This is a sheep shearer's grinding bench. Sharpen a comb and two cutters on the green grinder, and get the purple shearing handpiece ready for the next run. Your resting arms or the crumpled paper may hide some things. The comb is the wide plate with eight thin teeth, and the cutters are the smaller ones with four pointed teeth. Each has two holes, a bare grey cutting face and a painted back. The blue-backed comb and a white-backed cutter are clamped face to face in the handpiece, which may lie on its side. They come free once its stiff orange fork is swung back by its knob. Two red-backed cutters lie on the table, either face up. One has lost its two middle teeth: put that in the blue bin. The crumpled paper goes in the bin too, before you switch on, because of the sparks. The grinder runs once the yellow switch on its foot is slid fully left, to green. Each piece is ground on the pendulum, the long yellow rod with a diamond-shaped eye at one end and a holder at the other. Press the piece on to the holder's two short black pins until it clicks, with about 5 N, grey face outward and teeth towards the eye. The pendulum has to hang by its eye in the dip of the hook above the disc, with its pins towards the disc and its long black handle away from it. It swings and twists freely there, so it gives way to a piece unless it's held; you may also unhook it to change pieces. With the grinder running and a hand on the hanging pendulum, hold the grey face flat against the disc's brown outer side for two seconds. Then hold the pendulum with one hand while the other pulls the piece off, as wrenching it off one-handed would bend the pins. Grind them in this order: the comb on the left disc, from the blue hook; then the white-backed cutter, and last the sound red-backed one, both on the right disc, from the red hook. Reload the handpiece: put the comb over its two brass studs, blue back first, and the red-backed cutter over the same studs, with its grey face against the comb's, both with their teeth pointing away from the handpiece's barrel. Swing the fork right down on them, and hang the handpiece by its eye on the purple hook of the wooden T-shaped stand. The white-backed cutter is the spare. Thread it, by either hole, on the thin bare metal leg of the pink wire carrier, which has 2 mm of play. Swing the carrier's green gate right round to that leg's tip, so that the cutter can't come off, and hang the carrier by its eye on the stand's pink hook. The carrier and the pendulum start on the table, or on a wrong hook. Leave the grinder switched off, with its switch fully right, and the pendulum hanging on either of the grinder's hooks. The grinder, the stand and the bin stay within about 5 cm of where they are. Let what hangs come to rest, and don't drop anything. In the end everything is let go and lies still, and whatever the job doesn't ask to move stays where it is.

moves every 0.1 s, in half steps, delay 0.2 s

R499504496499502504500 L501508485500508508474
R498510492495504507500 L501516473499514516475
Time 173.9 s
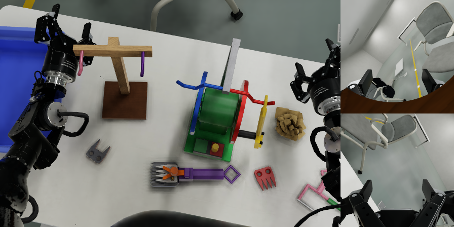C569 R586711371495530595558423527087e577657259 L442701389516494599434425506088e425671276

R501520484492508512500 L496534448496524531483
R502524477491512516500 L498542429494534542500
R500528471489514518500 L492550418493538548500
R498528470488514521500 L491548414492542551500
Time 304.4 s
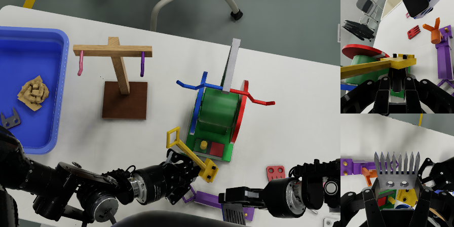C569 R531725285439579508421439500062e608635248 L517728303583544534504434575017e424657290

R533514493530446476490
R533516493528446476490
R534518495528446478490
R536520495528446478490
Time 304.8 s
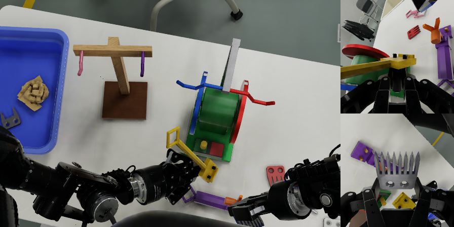C569 R537727282451587504421457456062e607631251 L517728303583544534504434575017e424657290

R536522499528446478490
R535524503526446478490
R526538509526446478490
R519550513526444478490
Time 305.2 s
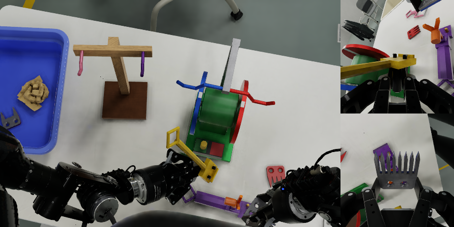C569 R544732280464593505441482421062e604628254 L517728303583544534504434575017e424657290

R499564515517460484490
R479572517511476492490
R475560509505488497490
R480542502
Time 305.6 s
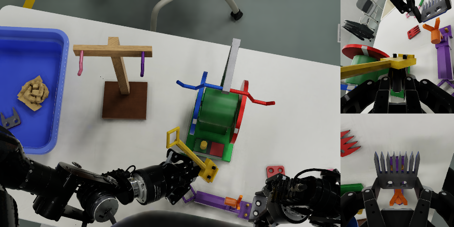C569 R546743282474596510469501405062e598631260 L517728303583544534504434575017e424657290

R493520506
R499508504
R505502503
hold
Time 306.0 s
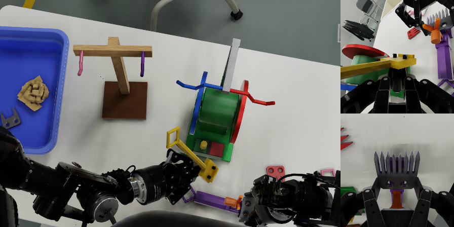C569 R542750283474596510472502404062e593637262 L517728303583544534504434575017e424657290

R504502501
R504502501
hold
hold
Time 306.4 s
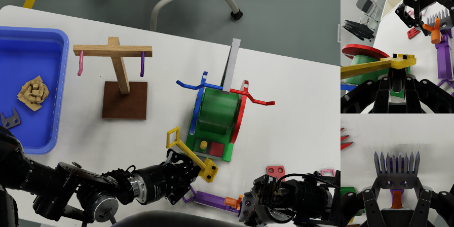C569 R542750283474596510472502404062e593638262 L517728303583544534504434575017e424657290

hold
hold
hold
hold
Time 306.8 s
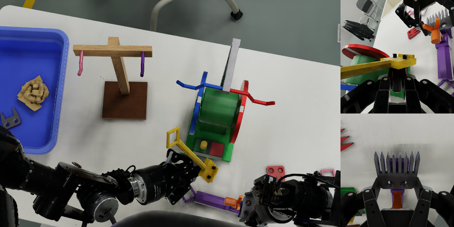C569 R543750283474596510472502404062e593638262 L517728303583544534504434575017e424657290

hold
hold
hold
hold
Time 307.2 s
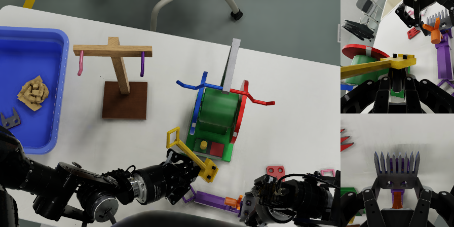C569 R543750283474596510472503404062e593638262 L517728303583544534504434575017e424657290

hold
hold
hold
hold
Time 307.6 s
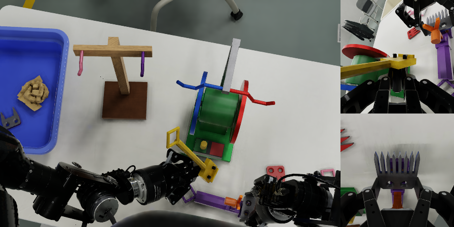C569 R543750283474596510472503404062e593638262 L517728303583544534504434575017e424657290

hold
hold
hold
hold
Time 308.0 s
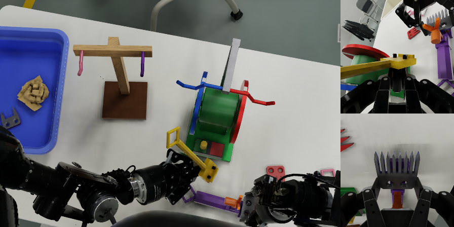C569 R543750283474596510472503404062e593638262 L517728303583544534504434575017e424657290

hold
hold
hold
hold
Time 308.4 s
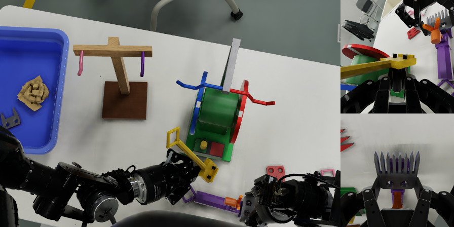C569 R543750283474596510472503404062e593638262 L517728303583544534504434575017e424657290

hold
hold
hold
hold
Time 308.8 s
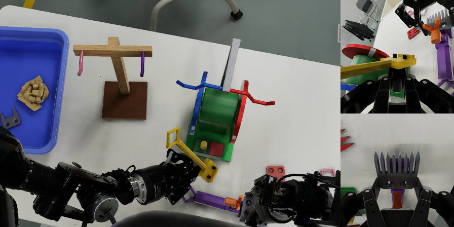C569 R543750283474596510472503404062e593638262 L517728303583544534504434575017e424657290

R498504500
R498510500
R496514499
R493512497
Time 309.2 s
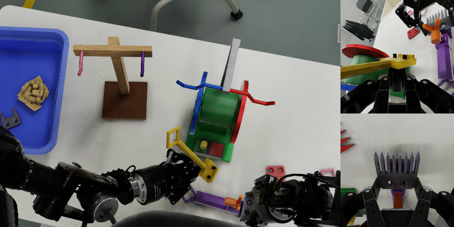C569 R543751283475596510472503404062e593638262 L517728303583544534504434575017e424657290

R493510497
R495508497
R495508497
R496510499
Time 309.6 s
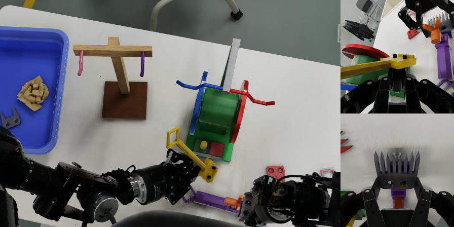C569 R543753283475596511471503404062e592640262 L517728303583544534504434575017e424657290

R496512499
R495514497
R495514495
R495514495
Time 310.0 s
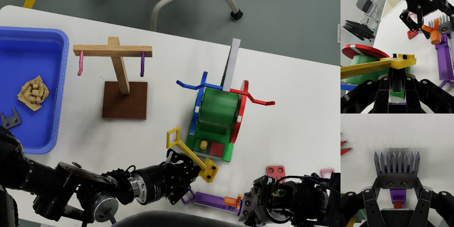C569 R543755284475596511471503404062e591641262 L517728303583544534504434575017e424657290

R495510497
R500500500
hold
hold
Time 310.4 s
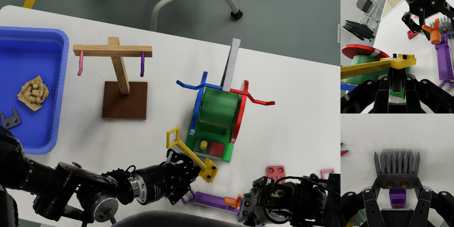C569 R543757284475596510471503404062e590642262 L517728303583544534504434575017e424657290

R500496500
R500494498
R500496498
hold
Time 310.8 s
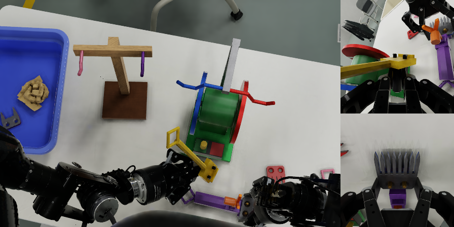C569 R543757283474596510472503404062e590642262 L517728303583544534504434575017e424657290

hold
hold
hold
hold
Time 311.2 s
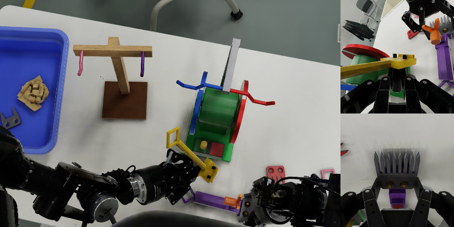C569 R543757283474596510472503404062e590642262 L517728303583544534504434575017e424657290

hold
hold
hold
hold
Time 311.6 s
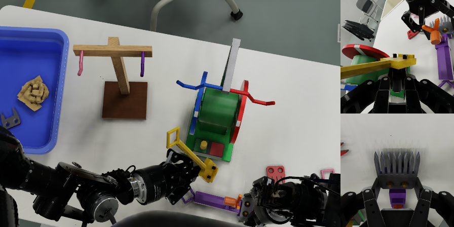C569 R543757283474596510472503404062e590642262 L517728303583544534504434575017e424657290

hold
hold
hold
hold
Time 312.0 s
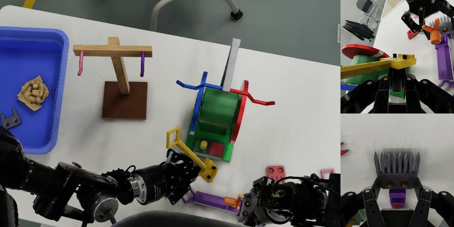C569 R543757283474596510472503404062e590642262 L517728303583544534504434575017e424657290

hold
hold
hold
hold
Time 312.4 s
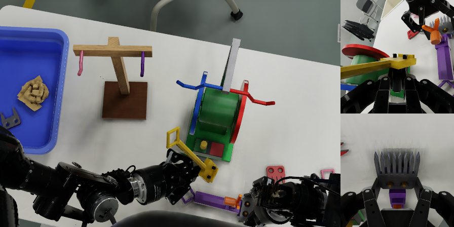C569 R543757283474596510472503404062e590642262 L517728303583544534504434575017e424657290

hold
hold
hold
hold
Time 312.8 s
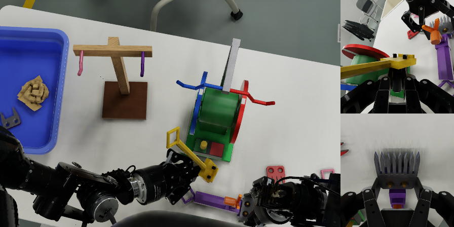C569 R543757283474596510472503404062e590642262 L517728303583544534504434575017e424657290

hold
hold
hold
hold
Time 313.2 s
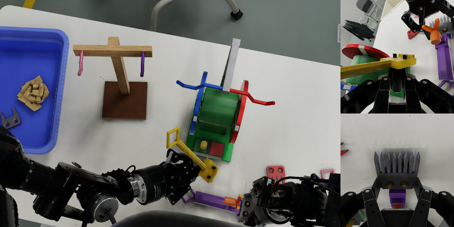C569 R543757283474596510472503404062e590642262 L517728303583544534504434575017e424657290

hold
hold
hold
hold
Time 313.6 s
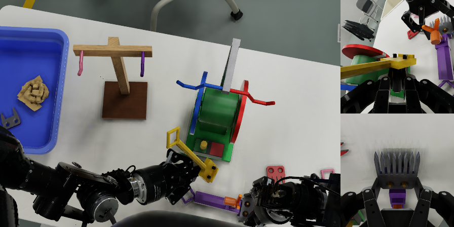C569 R543757283474596510472503404062e590642262 L517728303583544534504434575017e424657290

hold
hold
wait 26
R500500500500500500516
R500500500500500500516
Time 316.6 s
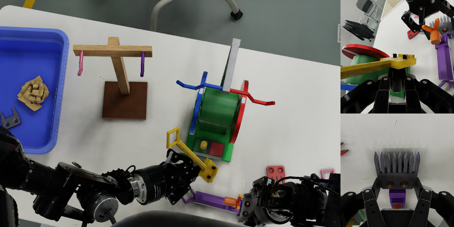C569 R543757283474596510472503404062e590642262 L517728303583544534504434575017e424657290

R500500500500500500514
hold
hold
hold
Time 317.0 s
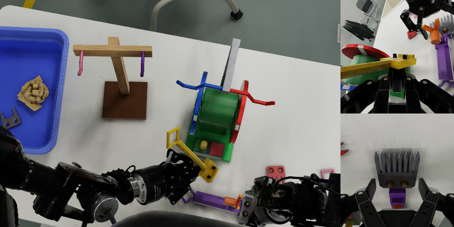C569 R543757283474596510472503404076e590642262 L517728303583544534504434575017e424657290

hold
R502492500 L498498500500504500490
R502484500 L498496500502506502490
R506472501 L499492504507510503490
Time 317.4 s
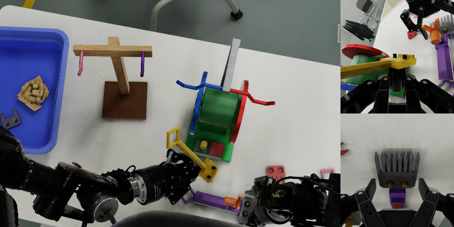C569 R543756283474596510472502404076e591641262 L517728303583544534504434575017e424657290

R509464502 L500488502507514505490e483492497
R509460504 L500486502507514505490e481490496
R509460504 L495490503505510503490
R507476505 L496494501502508502490
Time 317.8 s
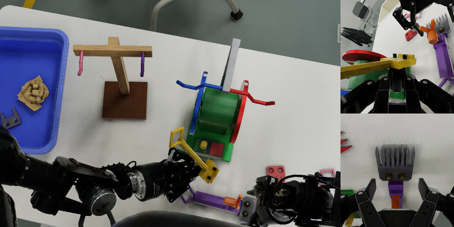C569 R543751282474596509472502404076e593637262 L517727303585545529512431571017e423655291

R505492505 L500494502
hold
hold
R510478498498506500460 L500492498505510503490
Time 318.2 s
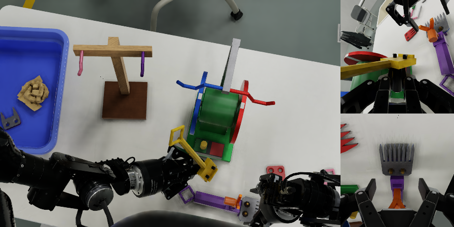C569 R544747283474596510472502404076e595634262 L516726304585545527515430570017e421653291

R517458494496508501460 L498486498509518506490
R515428503491520508463 L497470505518532511490
R507408507484532513482 L496460503524542516490
R490396520482542520493 L495448507530548516490
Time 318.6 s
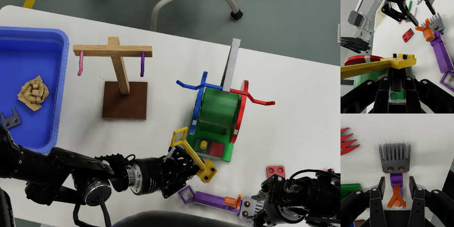C569 R546741282473596508467499406040e598629261 L516724303586547520525428565017e421649293

R473394528478548523500 L495444505532554518490
R462392534475548527500 L493442506535554520490
R458394535475548529500 L493440506537552519490
R463396540475548529500 L492440502537552521490
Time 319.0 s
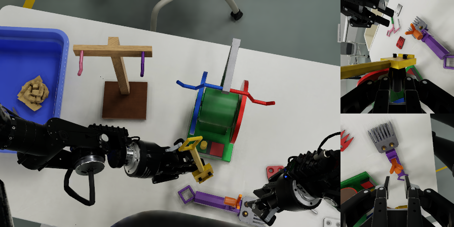C569 R541720285460592502442477422029e604619256 L515716302582557499553423536017e423634299

R465396540475548529500 L492440500537552521490
R466396542474546532500 L491440498537552519490e512426500
R469400541474544532500 L489442496537552521490e513430495
R472410542475540529500 L491442496537548519490
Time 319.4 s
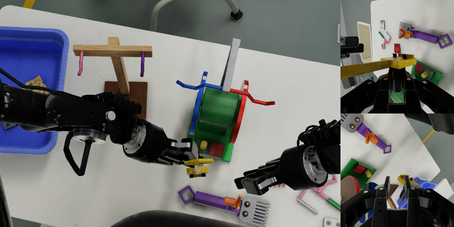C569 R532697292441580502428448454029e607614252 L513705301569571486570429493017e426617302

R471418540477536529500 L491442496537548519490
R468446535482528524500 L493450493532542516490
R465470529487520517500 L495456495527538515490
R459496520492512510500 L494466493521530512490
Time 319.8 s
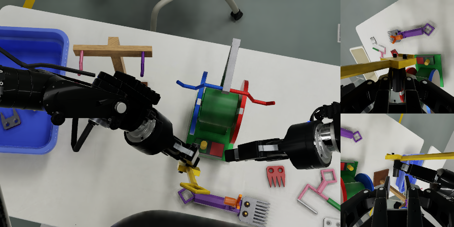C569 R526679300425566507434426485029e608611251 L510694299552584483570447453017e430605300

R456514513495506505500 L497470495518524509490
R464520505 L497480495514518507490
R472520502 L500486498511512504490
R486514503 L500494498505506503490
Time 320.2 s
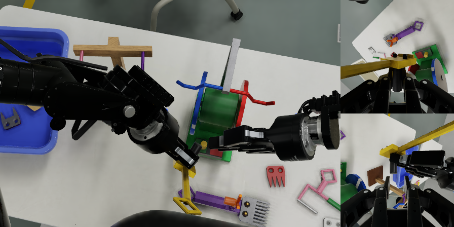C569 R518678304421561510439421495029e606613254 L509688298542590486563460433017e433597299

R494508501
hold
hold
hold
